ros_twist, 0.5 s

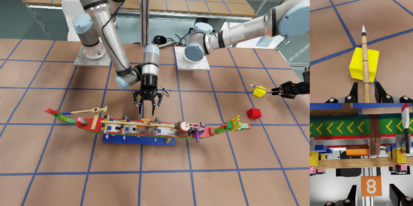R 575 19 197, 96 -6 -26, 7 100 0, 49. L 346 847 59, -27 -65 -71, -92 39 -1, 26. Camera 816 17 706, -50 7 -86, 2 100 6

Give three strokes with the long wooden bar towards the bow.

right_twist: {linear: {x: 0.000, y: 0.000, z: 0.000}, angular: {x: 0.00, y: 0.00, z: 0.00}}
right_gripper: {position: 0.049}
left_twist: {linear: {x: 0.011, y: 0.029, z: 0.033}, angular: {x: 0.00, y: 0.00, z: 0.00}}
left_gripper: {position: 0.026}
